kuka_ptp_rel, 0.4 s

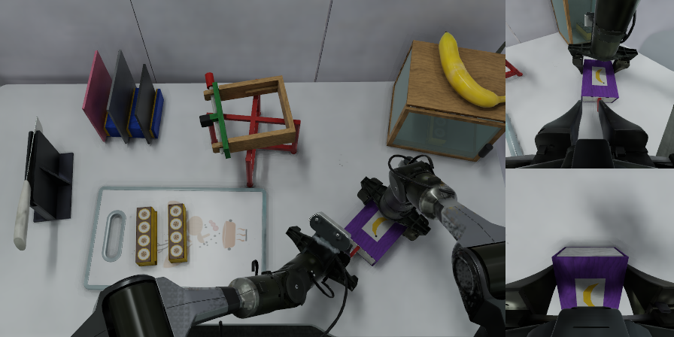R joints 12 113 -60 -7 41 59, 337 -255 29, 5 -5 -100, -68 -73 0, 90. L joints -66 118 -67 -72 -18 55, 260 -145 87, 53 -55 -65, -68 -73 7, 27. Camera 5 4 999, 41 2 -91, 2 -100 -2

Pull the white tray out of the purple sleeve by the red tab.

R: PTP_REL {A1 0.02, A2 0.07, A3 -0.12, A4 0.00, A5 0.06, A6 0.03}
R: GRIP(80.0)
L: PTP_REL {A1 -1.71, A2 2.46, A3 -2.61, A4 -2.22, A5 -1.64, A6 2.83}
L: GRIP(25.9)
